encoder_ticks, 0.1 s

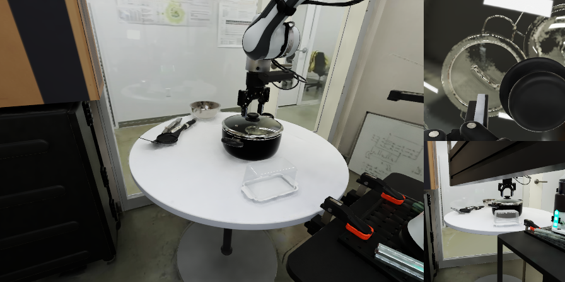R joints 2 24 -4 -115 3 140 -4, 607 -20 157, 1 0 -100, 0 100 0, 81. Camera 44 552 423, 74 -50 -44, -55 -83 2
2065,2318,2007,735,2077,3644,2006,81

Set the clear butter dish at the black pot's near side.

2064,2314,2007,733,2078,3637,2004,80
